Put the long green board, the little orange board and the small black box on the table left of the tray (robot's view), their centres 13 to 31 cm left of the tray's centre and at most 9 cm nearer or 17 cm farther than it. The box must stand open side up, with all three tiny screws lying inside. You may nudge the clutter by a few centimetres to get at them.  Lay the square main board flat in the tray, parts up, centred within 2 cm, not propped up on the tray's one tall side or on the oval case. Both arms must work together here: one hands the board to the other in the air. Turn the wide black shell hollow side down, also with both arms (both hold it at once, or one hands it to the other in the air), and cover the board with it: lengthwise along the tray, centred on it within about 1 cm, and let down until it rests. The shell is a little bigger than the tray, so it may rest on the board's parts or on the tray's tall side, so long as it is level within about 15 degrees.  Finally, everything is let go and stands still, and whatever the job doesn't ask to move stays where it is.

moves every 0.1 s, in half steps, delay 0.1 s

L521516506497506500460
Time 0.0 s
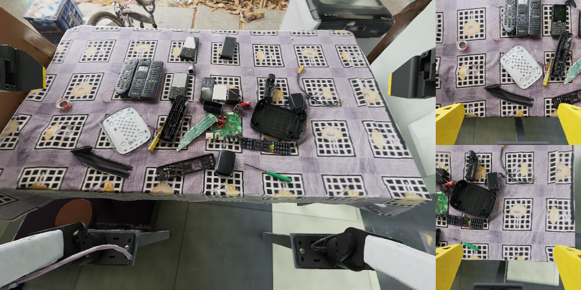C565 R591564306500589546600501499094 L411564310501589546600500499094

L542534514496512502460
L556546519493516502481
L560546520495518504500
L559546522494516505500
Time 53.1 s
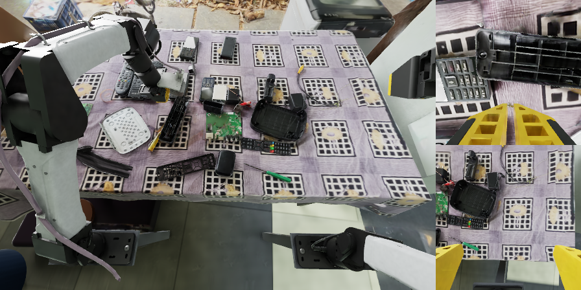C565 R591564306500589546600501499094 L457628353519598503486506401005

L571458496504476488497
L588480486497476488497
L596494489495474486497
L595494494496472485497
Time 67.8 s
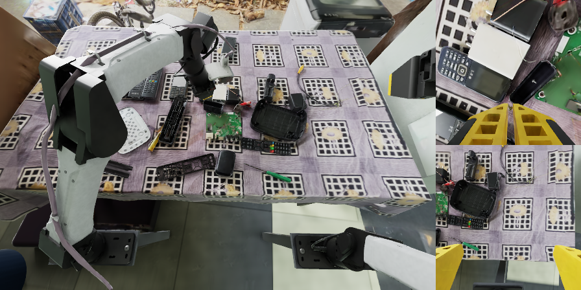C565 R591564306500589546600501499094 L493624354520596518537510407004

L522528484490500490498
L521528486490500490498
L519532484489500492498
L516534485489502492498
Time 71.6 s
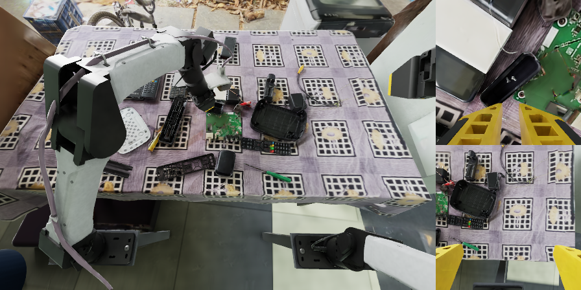C565 R591564306500589546600501499094 L492630346520598507549496413015

L459454502507474508500
L463464500507478508500
L466468499507480508500
L466468502508480506500
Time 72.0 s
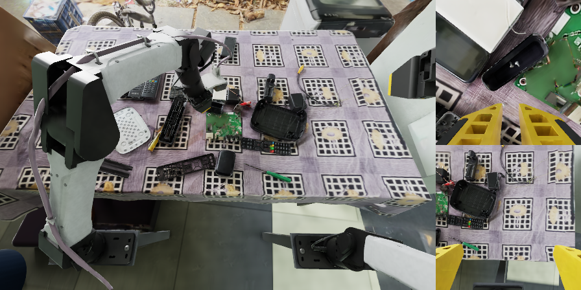C565 R591564306500589546600501499094 L488630344514599507558498418015

L469466504509480504500
L470464507509480504500
L472462511512482504500
L476460512510486503500
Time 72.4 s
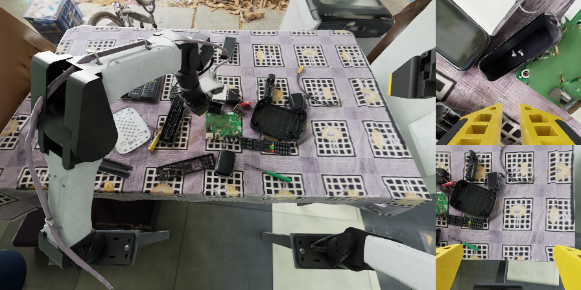C565 R591564306500589546600501499094 L486632342510599506563498422015

L479458514512488501500
L482456514513492500500
L482456514513492500500
L482456514513494500500
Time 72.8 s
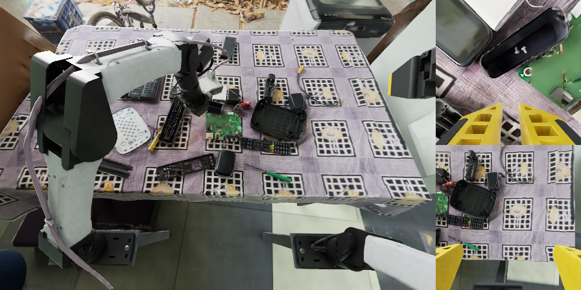C565 R591564306500589546600501499094 L485632342509599506565498424015

L484456515513494500500
L486460515511494498500
L490476510507496500500
L495494504
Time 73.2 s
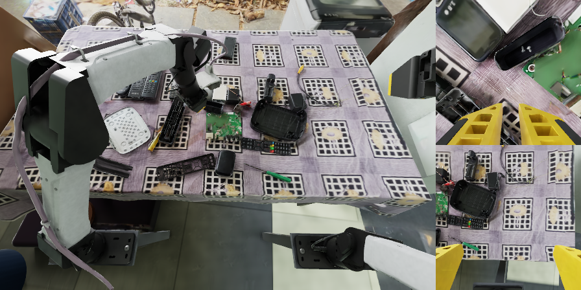C565 R591564306500589546600501499094 L484627344510599511566502425015

L498506499
L500506497
L500506497
L500506497
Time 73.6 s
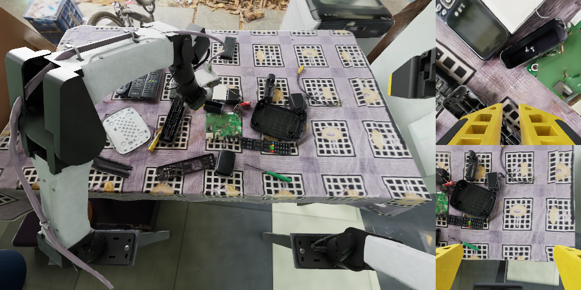C565 R591564306500589546600501499094 L483626344509599512567503426015

L501506498
L501506498
L501506498
L501504498
L501504498
L500504500
L501504498
L500504500
L500504500
L500504500
L500504500
L500504500
L500522497494488501500
L499538494489476502500
L498538493489478502500
L499540494489480502500
L501534498494484501500
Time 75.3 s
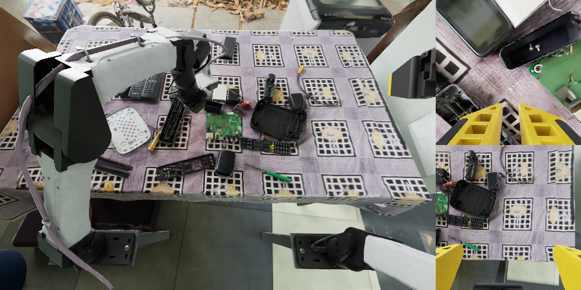C565 R591564306500589546600501499094 L483630343508599509573501431015

L500526500496488499500
L502528501497492500500
L502530501
L501530498
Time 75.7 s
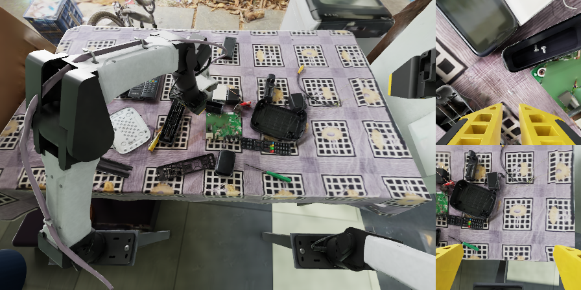C565 R591564306500589546600501499094 L483632343507599508576500435015

L500532497
L500534497
L500532497
L500534497
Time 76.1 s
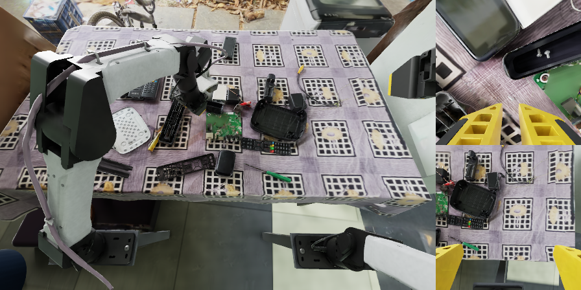C565 R591564306500589546600501499094 L483635344507599509577500436015

L501534498
L500530497
L499524494
L499518494
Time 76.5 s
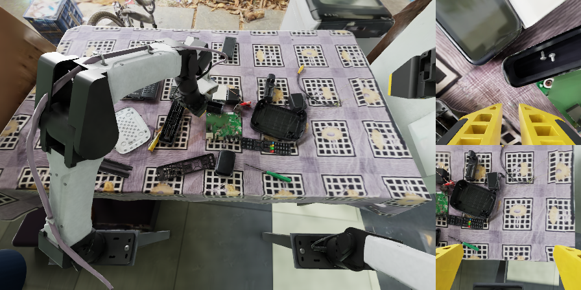C565 R591564306500589546600501499094 L483637344507599508577500436015

L500518497
L500516497
L500518497
L498516496
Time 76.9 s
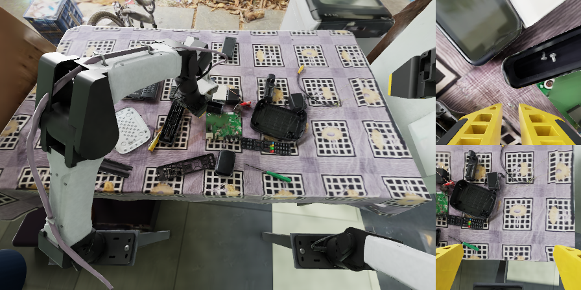C565 R591564306500589546600501499094 L483637344507599508577500436015

L500512497
L501504498
hold
hold
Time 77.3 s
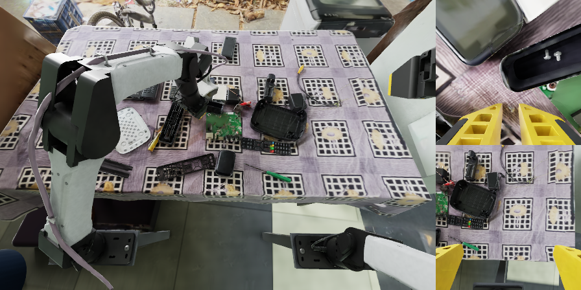C565 R591564306500589546600501499094 L483639344507600507577500436015

L500502500500500500485
L500502500500500500485
hold
hold
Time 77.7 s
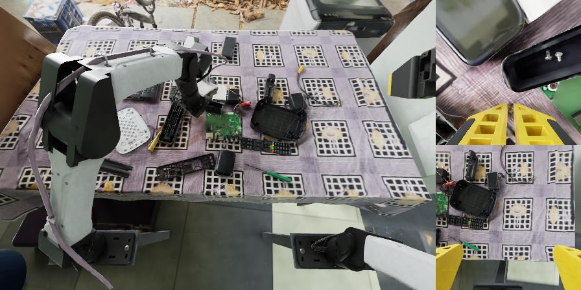C565 R591564306500589546600501499094 L483639344506600507577500436005

hold
L500490500
L500476500
L500476500
L502478504
L506478509
L506478509
L506478509
L506478509
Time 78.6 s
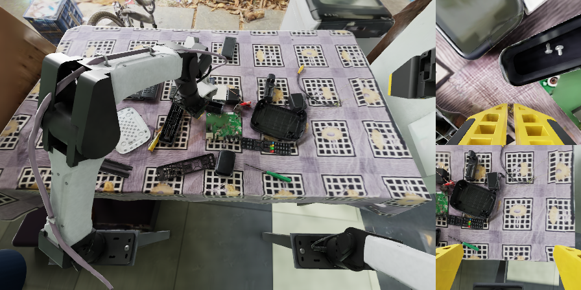C565 R591564306500589546600501499094 L482639343505600506577499436005

L504480508
L504484505
L502488504
L502490504
